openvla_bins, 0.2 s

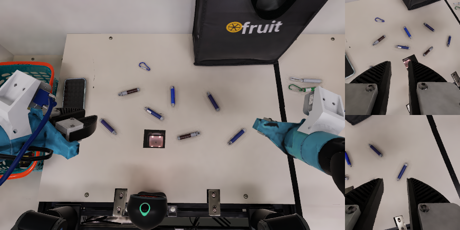R 228 35 494, -3 -13 99, 92 37 8, 34. L -182 6 446, 47 -23 86, 85 39 -36, 24. Camera 689, -1 -29 -96

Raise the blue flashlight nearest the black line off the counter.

125 130 143 114 127 140 91 146 127 139 120 139 138 63
